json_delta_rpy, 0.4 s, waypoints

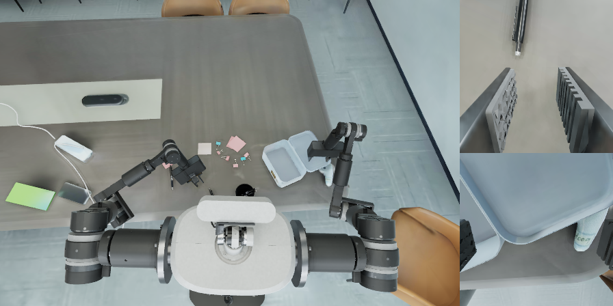R 489 -422 150, 3 0 -100, 0 -100 0, 80. L 382 160 69, -22 -38 -90, -54 82 -21, 27. Camera -109 20 1345, 46 -1 -89, 2 -100 2

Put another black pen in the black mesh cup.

{"right": {"position": {"x": 0.0, "y": -0.1, "z": -0.1}}, "left": {"position": {"x": 24.7, "y": 145.3, "z": -23.8}, "rotation": {"roll": 17.0, "pitch": -4.7, "yaw": -20.7}}}
